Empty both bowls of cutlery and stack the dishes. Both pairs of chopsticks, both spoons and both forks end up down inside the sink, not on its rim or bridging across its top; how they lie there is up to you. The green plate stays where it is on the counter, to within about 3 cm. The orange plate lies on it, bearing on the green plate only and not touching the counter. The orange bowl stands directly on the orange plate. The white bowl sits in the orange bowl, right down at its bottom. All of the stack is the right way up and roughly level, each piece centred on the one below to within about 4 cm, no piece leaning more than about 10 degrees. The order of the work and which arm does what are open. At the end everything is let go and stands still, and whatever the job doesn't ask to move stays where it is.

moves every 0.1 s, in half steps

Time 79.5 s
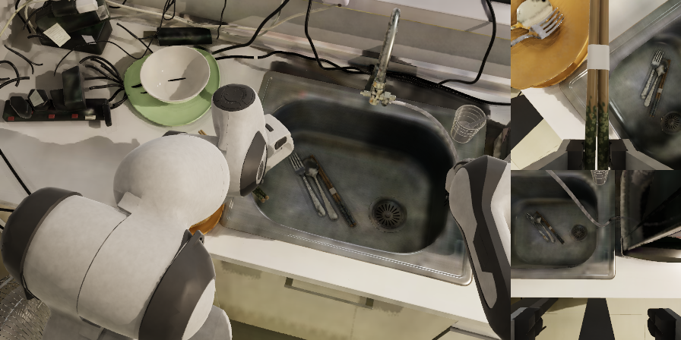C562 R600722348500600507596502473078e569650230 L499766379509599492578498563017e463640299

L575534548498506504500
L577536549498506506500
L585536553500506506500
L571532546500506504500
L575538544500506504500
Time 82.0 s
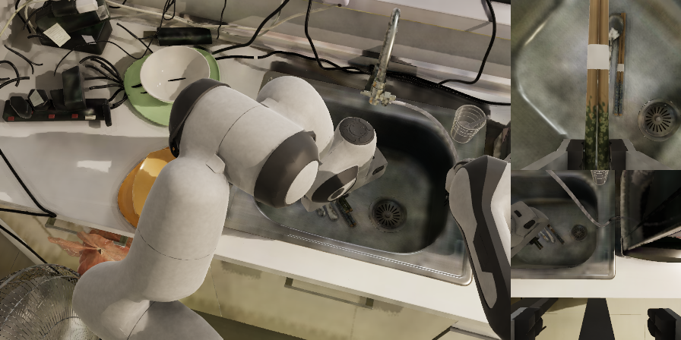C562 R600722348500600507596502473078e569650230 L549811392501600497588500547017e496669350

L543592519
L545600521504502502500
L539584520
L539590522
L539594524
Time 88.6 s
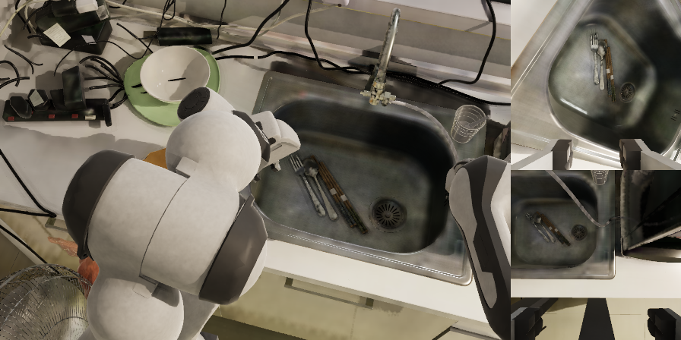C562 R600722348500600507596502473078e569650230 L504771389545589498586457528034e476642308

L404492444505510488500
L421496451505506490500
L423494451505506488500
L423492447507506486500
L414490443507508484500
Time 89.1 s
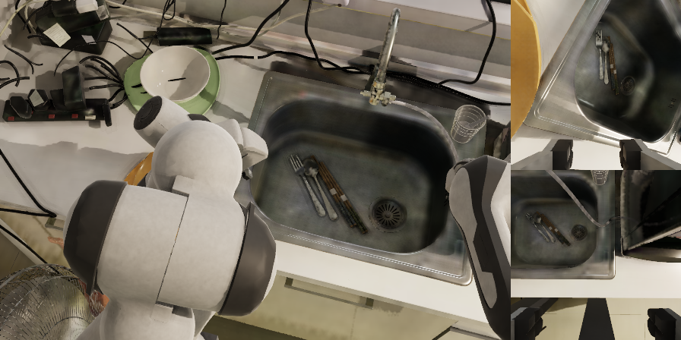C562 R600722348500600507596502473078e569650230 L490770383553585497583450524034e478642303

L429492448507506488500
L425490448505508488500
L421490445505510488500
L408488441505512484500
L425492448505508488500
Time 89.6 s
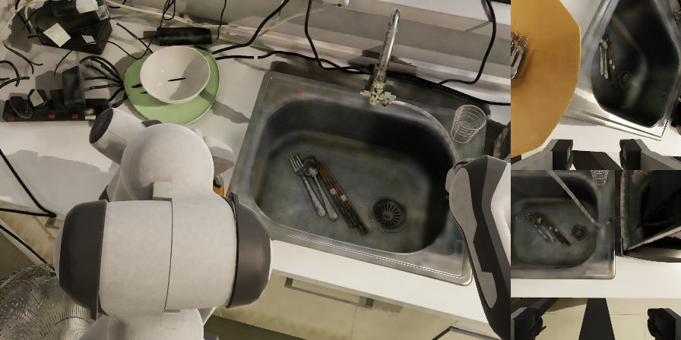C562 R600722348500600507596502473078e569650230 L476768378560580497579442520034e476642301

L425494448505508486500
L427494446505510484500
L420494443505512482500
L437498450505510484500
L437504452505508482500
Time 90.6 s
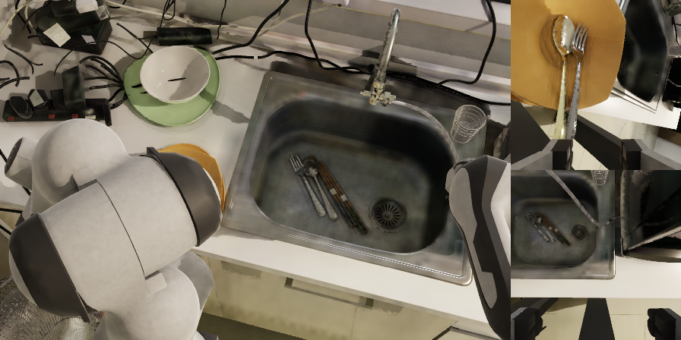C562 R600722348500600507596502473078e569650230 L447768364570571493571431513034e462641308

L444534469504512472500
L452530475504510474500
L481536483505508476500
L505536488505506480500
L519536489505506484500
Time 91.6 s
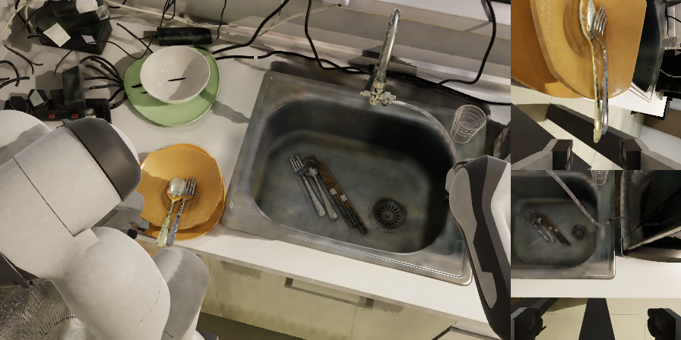C562 R600722348500600507596502473078e569650230 L441779359578562490562423511034e442644318

L517522491508504494500
L517520491508504494500
L517514491508504494500
L518510493506504494500
L516506493506504494500
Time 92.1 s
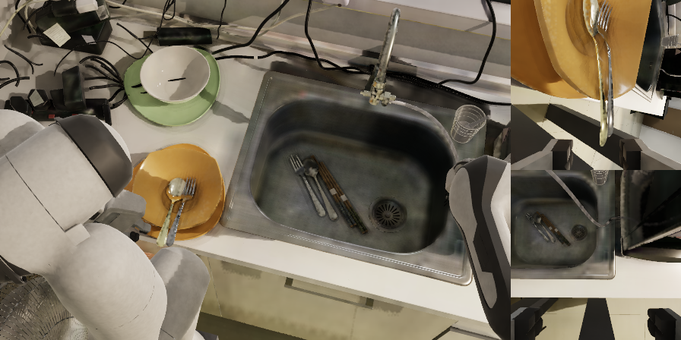C562 R600722348500600507596502473078e569650230 L442781359579561490562422511034e439645319

L514504493506504496500
L514504495508504496500
L514502495508504496500
L514502495506504496500
L514502495506504496500
L514502495506504496500
L514502495506504496500
L512502493506504496500
L512502493506502496500
L512502493506502496500
L526512494506500496500
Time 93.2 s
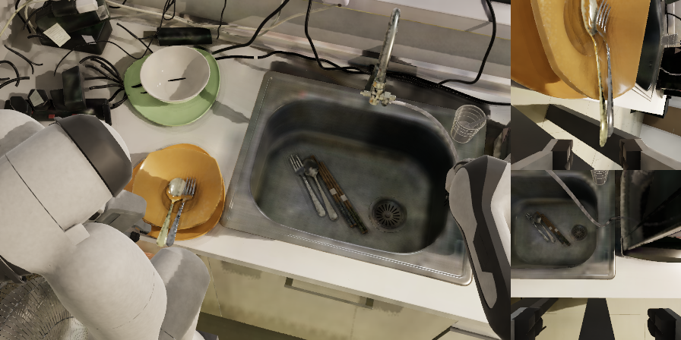C562 R600722348500600507596502473078e569650230 L442781359579561489562422510034e439645319

L536518494504500496500
L540520494504500496500
L542522494506498496500
L542520495506496496500
L540518498506496496500
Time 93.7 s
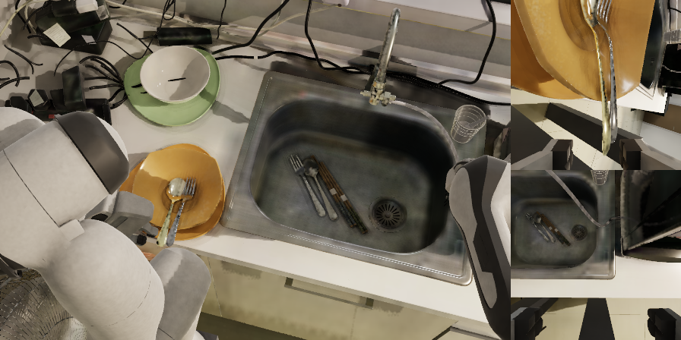C562 R600722348500600507596502473078e569650230 L445784358579561488562422509034e438646321

L534514498506496496500
L532512498506496496500
L532512498506494496500
L532512496506494496500
L530510496506496498500
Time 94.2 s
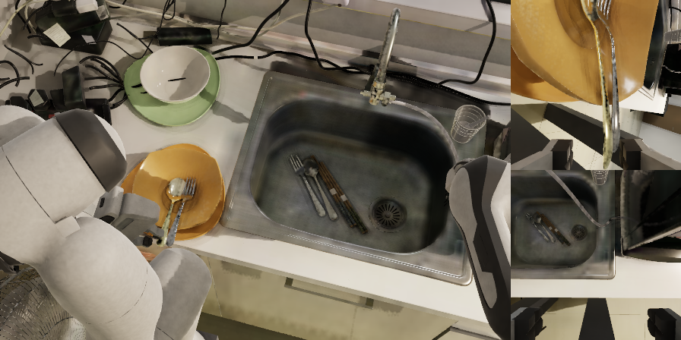C562 R600722348500600507596502473078e569650230 L448786358579560488561422509034e437646323

L528508496506496498500
L526506498506496498500
L522504499506496498500
L520504497506496496500
L520502497506496496500
L520502497506496496500
L520502497506496496500
L520502497508496496500
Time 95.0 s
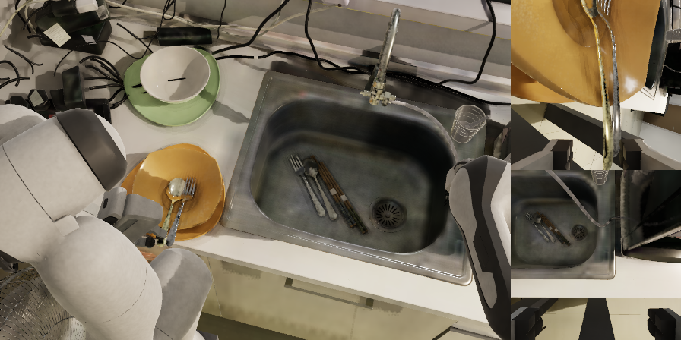C562 R600722348500600507596502473078e569650230 L449787358579560488561422509034e437646323

L518502497508496496500
L516502497506496498500
L512502499
L512502499
L512500499
L512500499
L512500499
L512500499
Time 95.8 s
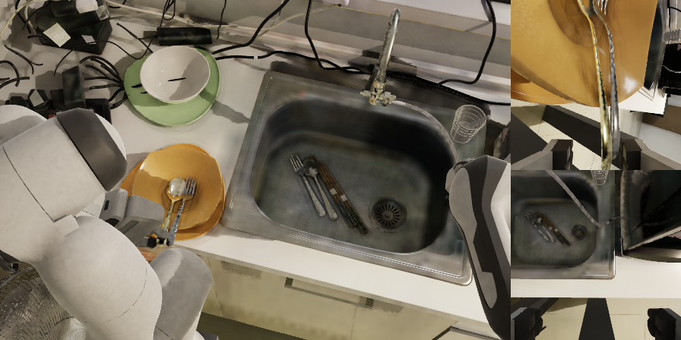C562 R600722348500600507596502473078e569650230 L450787358579560489561421508034e437646323

L512500499
L508500498
L504500498
hold
hold
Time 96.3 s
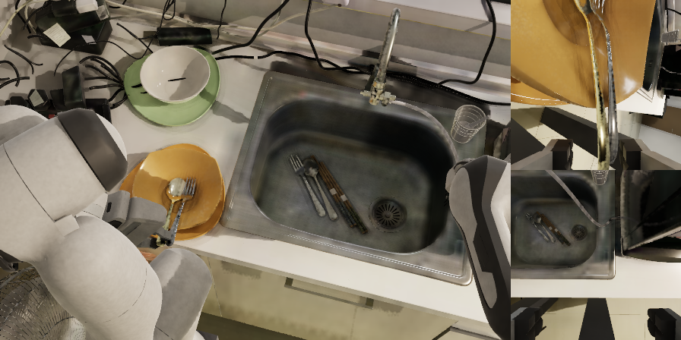C562 R600722348500600507596502473078e569650230 L452787358580559491560421508034e437646323

hold
L500498500500500500495
L500498500500500500495
L500498500500500500491
L500498500500500500491
L500498500500500500495
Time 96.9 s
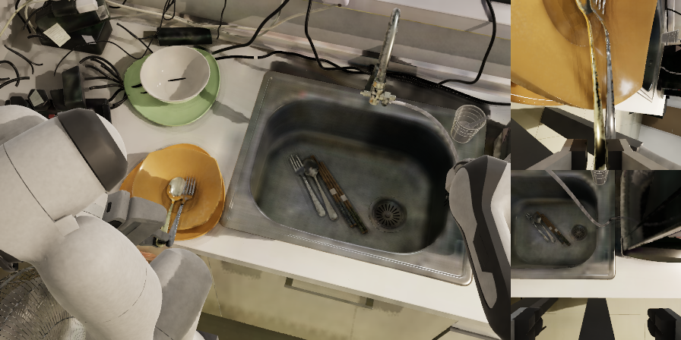C562 R600722348500600507596502473078e569650230 L452787358580559491560421508014e437646323

L500498500500500500494
L500498500500500500493
L498498500500500500495
L498498500500498500496
hold
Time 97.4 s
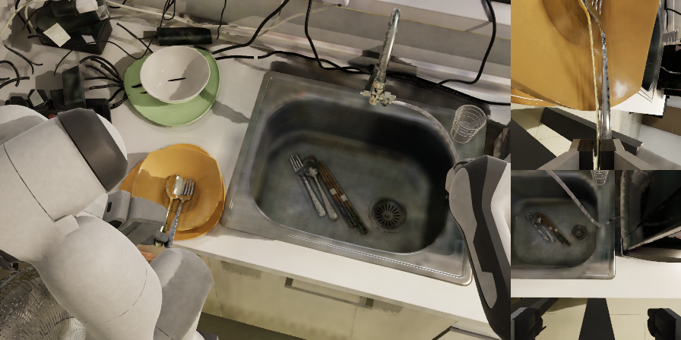C562 R600722348500600507596502473078e569650230 L452787358580559491560420508004e437646323

hold
L498468500502500504506
L500440502504500508500
L500410506507502510500
L502390508509502515500
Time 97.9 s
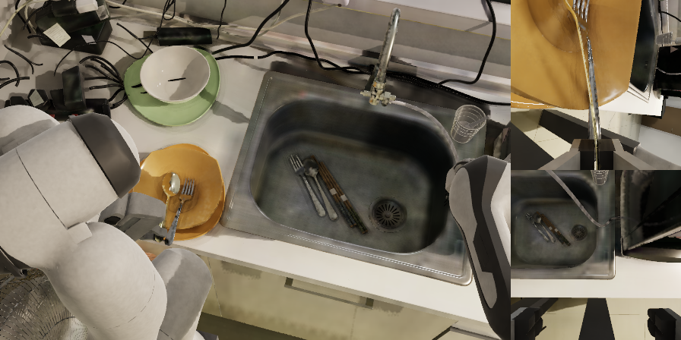C562 R600722348500600507596502473078e569650230 L452781359580559492560420506003e443644319

L507380514509502517500
L515380519507502520500
L515412511503502518500
L512446501501502514500
L510474493498500508500
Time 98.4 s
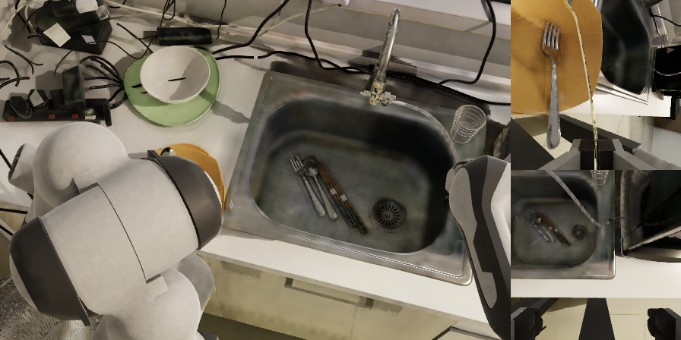C562 R600722348500600507596502473078e569650230 L453766363574567494567426500003e465641306

L507490490
L508494492
L506494494
L504492496
L504492498
L504492498
L504492498
L504492498
L504492498
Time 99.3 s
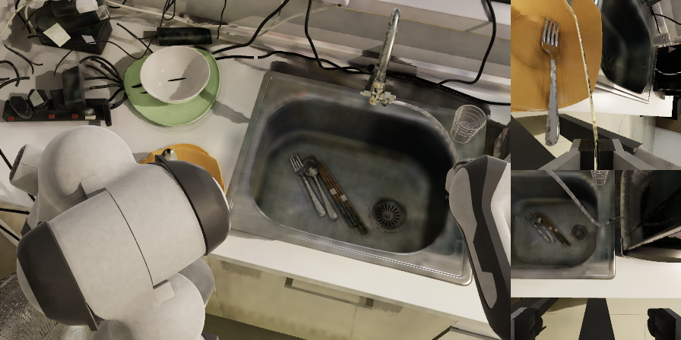C562 R600722348500600507596502473078e569650230 L453766363574567494567426500003e466641305

L504492498
L502492498
L500494498
L500494500
L500496500
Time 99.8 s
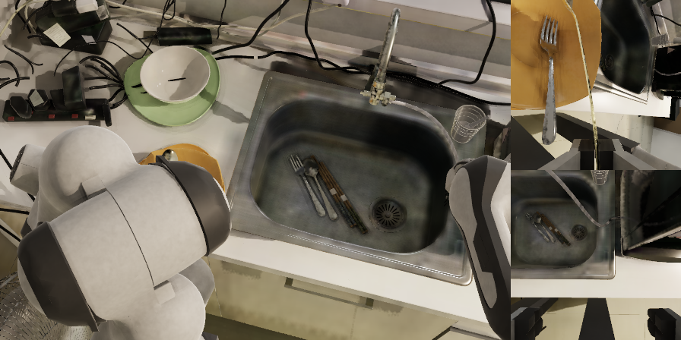C562 R600722348500600507596502473078e569650230 L454765362574567494567426502003e467641305

L500496500
L500496500
L498496498
L498496498
L498496498
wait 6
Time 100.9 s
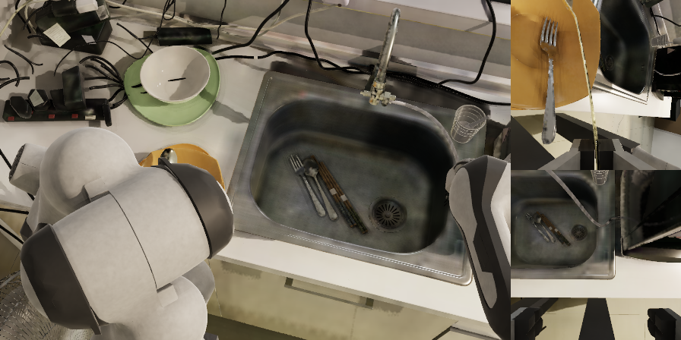C562 R600722348500600507596502473078e569650230 L453764362574567494567426502003e468641304

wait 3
L527504512500500506500
L554508525499500510500
L576512536501498516500
L566514528501498518500
L566516528501498520500
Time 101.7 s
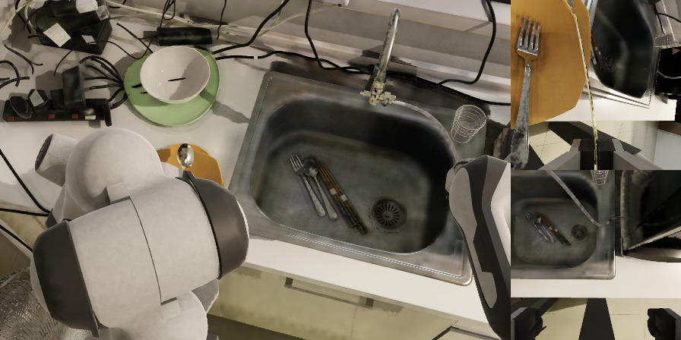C562 R600722348500600507596502473078e569650230 L464765367571570493570429502003e471641301

L566516530501496520500
L574516536503496522500
L560514528503498518500
L562514528501498518500
L566514532501496518500
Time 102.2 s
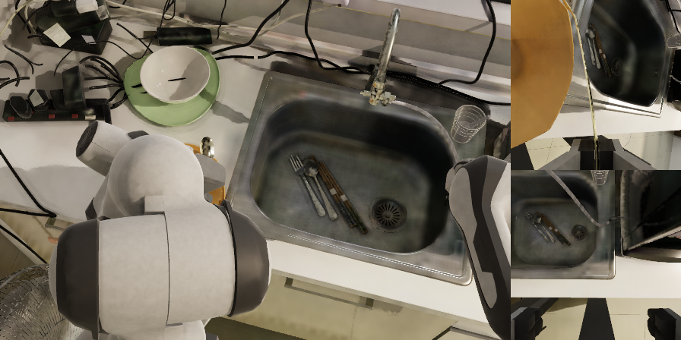C562 R600722348500600507596502473078e569650230 L476767372563577494578437503003e476642297

L576516538503494520500
L562512532503496514500
L568510538503498514500
L573510546503498514500
L585512553503496516500
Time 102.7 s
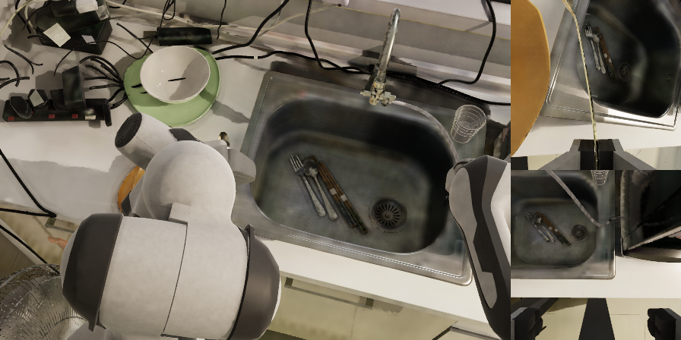C562 R600722348500600507596502473078e569650230 L487769376553585497585447504003e478643295

L575512546501498510500
L583516545498498508500
L587520549498498508500
L597524554498496508500
L587522545
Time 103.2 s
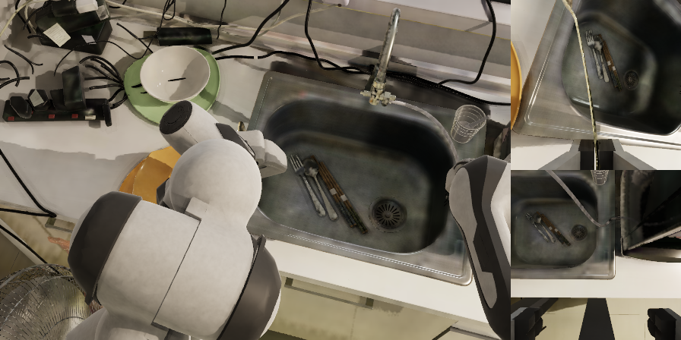C562 R600722348500600507596502473078e569650230 L500770382543590500590457506003e479643298

L591524545496500504500
L591526547494500508500
L599528552497500510500
L589524545
L595532544496500500500
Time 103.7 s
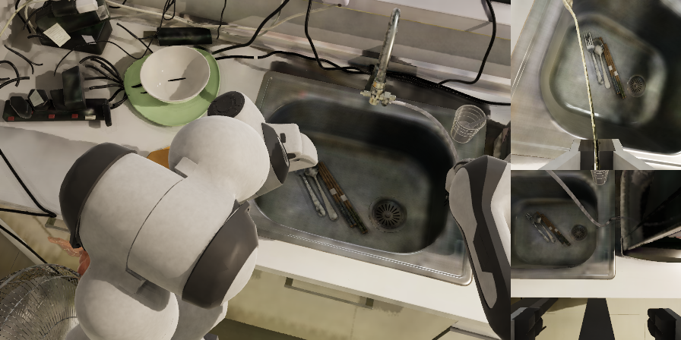C562 R600722348500600507596502473078e569650230 L512773387532595500595468507003e473642311

L595540544496500502500
L605548546496498504500
L592542539
L588556533496498498500
L580568531496498504500
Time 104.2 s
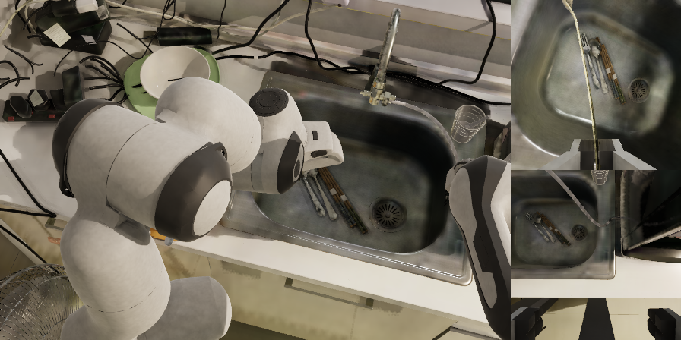C562 R600722348500600507596502473078e569650230 L524779392524597500597477509003e467646329

L584578533499498510500
L574566528498500506500
L570578524498500506500
L559592522498500508500
L557606523499498512500
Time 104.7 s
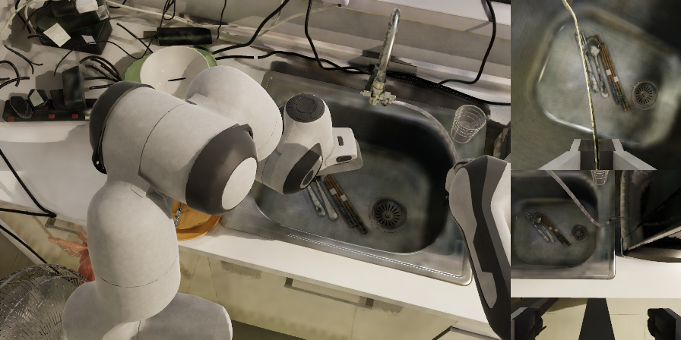C562 R600722348500600507596502473078e569650230 L534788393515599501598485511003e475652339

L549594519498500508500
L549602517498500508500
L547610517498500508500
L545620519499500512500
L539604518498502508500
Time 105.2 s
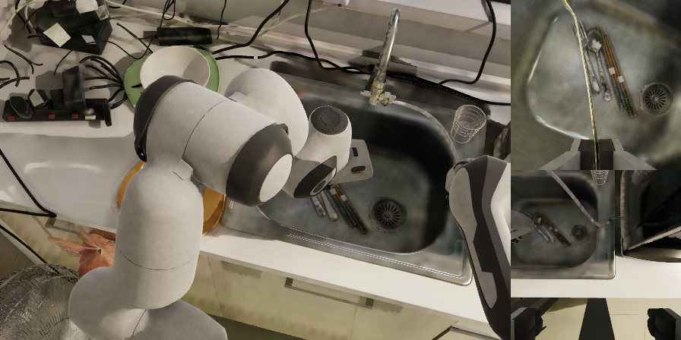C562 R600722348500600507596502473078e569650230 L540801394507600500599493513003e487661346

L539610518498502508500
L537616520500502508500
L537624522501502510500
L533608518500502508500
L533616520
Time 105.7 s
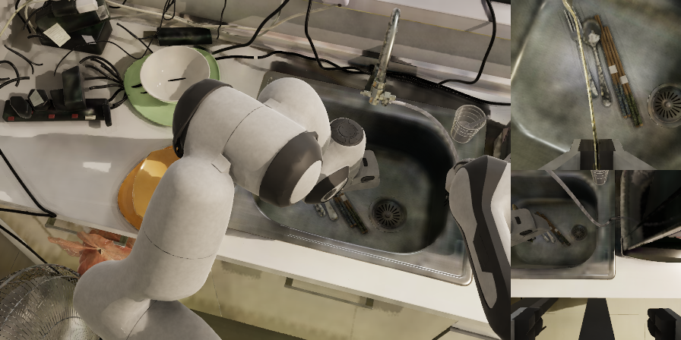C562 R600722348500600507596502473078e569650230 L545814395501600500599499513003e497671351

L531620522
L528630526500502502500
L521614523
L521614521
L521610519
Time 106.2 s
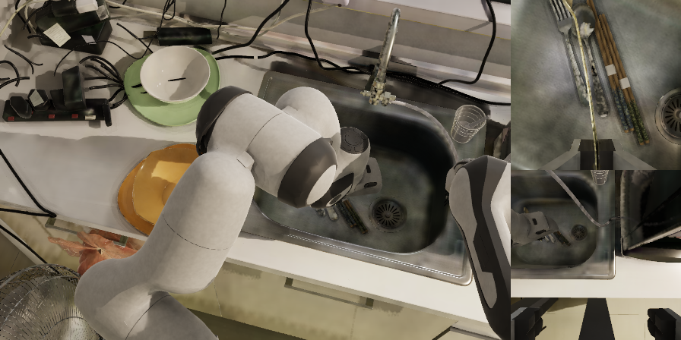C562 R600722348500600507596502473078e569650230 L548827398500600499599500514003e503682356

L521604517
L519598515
L517590513
L515582511
L511570509
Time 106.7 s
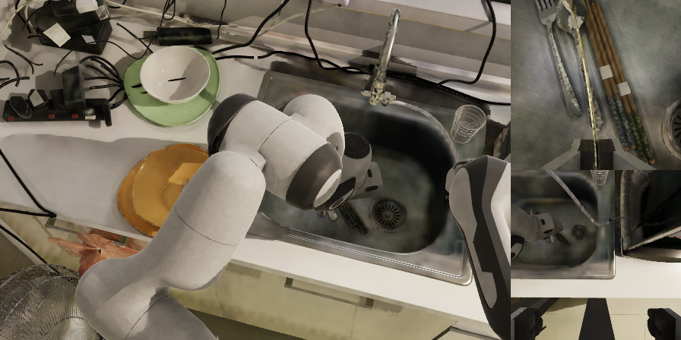C562 R600722348500600507596502473078e569650230 L551836400500600499599500513003e506691358

L510566505
L508562504
L508562504
L508564504
L506566502
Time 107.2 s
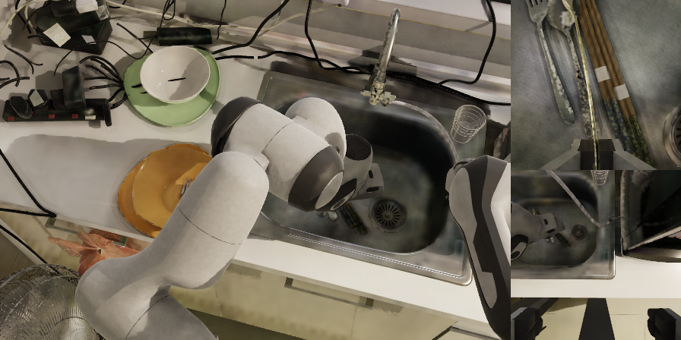C562 R600722348500600507596502473078e569650230 L552839401500600499599500513003e507694359

L504562502502502500531
L502556500502502500531
L502550498502502500521
L502548498
L502546498
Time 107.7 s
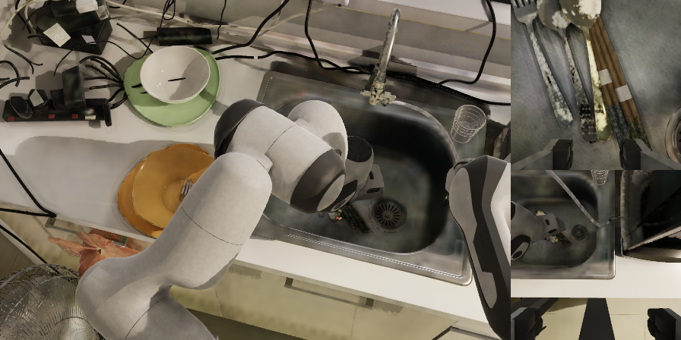C562 R600722348500600507596502473078e569650230 L553841402499600500599501513034e508696359

L500546498
L500546498
L500548496
L500548496
L500548496
L500548496
L500548496
L498546496
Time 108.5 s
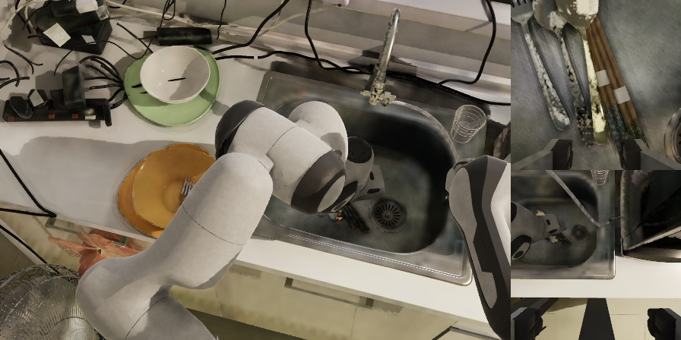C562 R600722348500600507596502473078e569650230 L553843402500600501599500513034e509697359

L496538494
L496526494
L496514496
L496506498
L496504496
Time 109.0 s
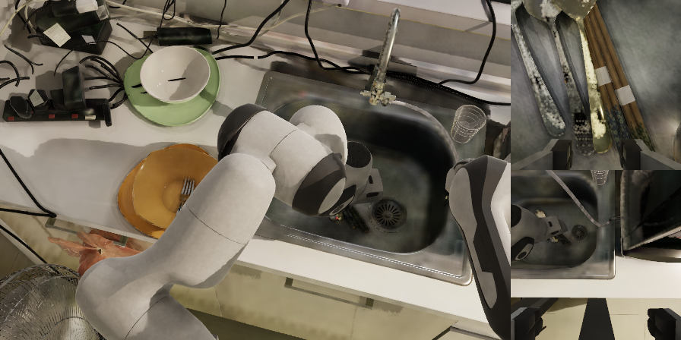C562 R600722348500600507596502473078e569650230 L553846402500600501599500512034e509700360

L494504496
L494504496
L494504496
L494504496
L494504494
L494504494
L496504494
L496504496
L496502496
L496502496
L477460491
L457418487
L439376480
L424342470
L434366470
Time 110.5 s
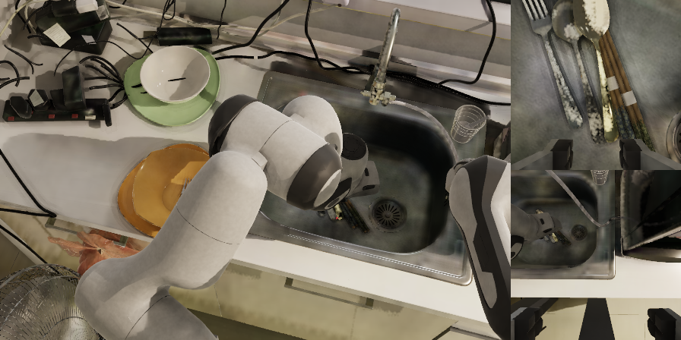C562 R600722348500600507596502473078e569650230 L549835403500600502599499514034e505691359

L432360462492504500500
L429360458490508501500
L429350456486510503500
L427338458484510503500
L442372461486508503500
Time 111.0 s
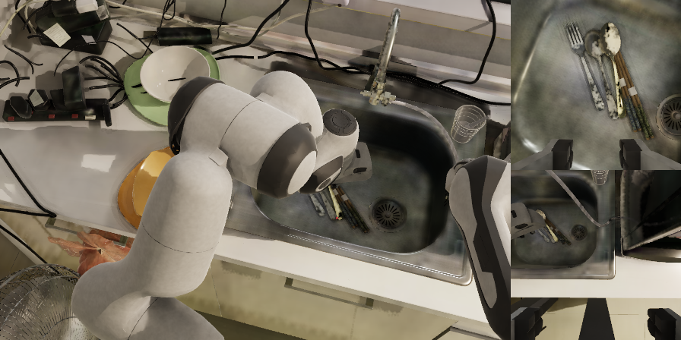C562 R600722348500600507596502473078e569650230 L540812402500600499599500512034e493670353

L441370459484510501500
L441370455480512499500
L423368447476514499500
L404366442476514499500
L392388434478514499500
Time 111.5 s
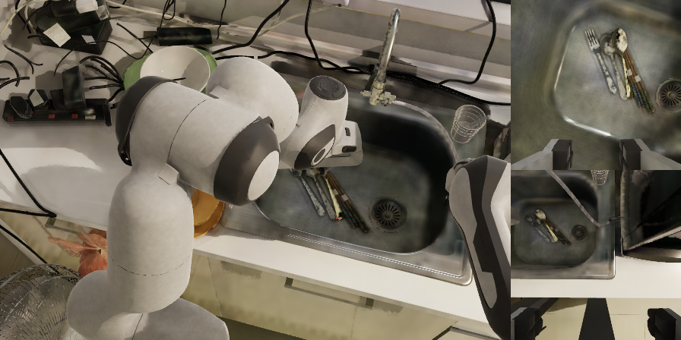C562 R600722348500600507596502473078e569650230 L530790399498599489600503505034e480656342

L390414428480512497500
L395436426480512497500
L424460434484508497500
L426470434486508497500
L424476434486508495500
